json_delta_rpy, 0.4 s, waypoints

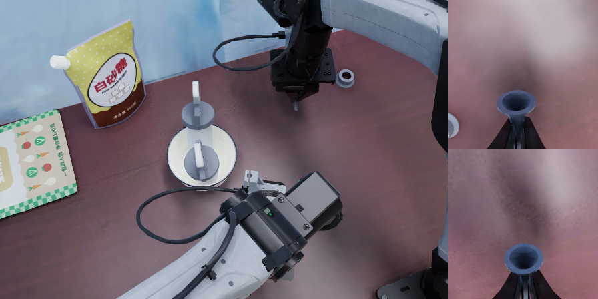R 383 -221 70, -3 0 -100, -31 -95 1, 8. L 147 -46 71, 13 -6 -99, -46 -89 -1, 7. Camera 49 37 710, 39 -14 -91, -34 -94 0

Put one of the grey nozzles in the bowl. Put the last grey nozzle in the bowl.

{"right": {"position": {"x": -1.4, "y": -0.6, "z": 14.1}, "rotation": {"roll": 0.2, "pitch": -1.0, "yaw": 0.0}, "grip": 0.00}, "left": {"position": {"x": 0.6, "y": 0.1, "z": 14.5}, "rotation": {"roll": -1.2, "pitch": -0.8, "yaw": 0.0}, "grip": 0.00}}
